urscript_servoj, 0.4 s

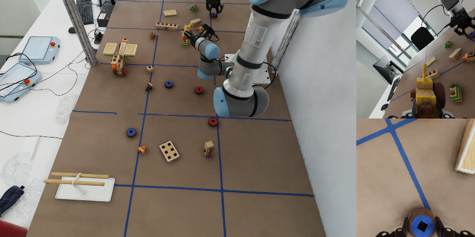R joints 13 -124 108 -31 98 15, 177 -583 18, 0 0 -100, 91 -41 0, 52. L joints -15 -127 -78 -184 -77 32, 377 -71 191, 41 -87 -27, -72 -13 -69, 31. Camera 385 1124 1007, 2 -57 -82, -100 -4 0
servoj([0.2273, -2.1610, 1.8919, -0.5373, 1.7074, 0.2618]) # right
rq_move(104) # right
servoj([-0.2686, -2.2109, -1.3550, -3.2152, -1.3464, 0.5537]) # left
rq_move(164) # left

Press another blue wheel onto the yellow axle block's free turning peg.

servoj([0.3289, -2.2009, 2.0792, -0.7383, 1.7886, 0.2490]) # right
rq_move(219) # right
rq_move(255) # left
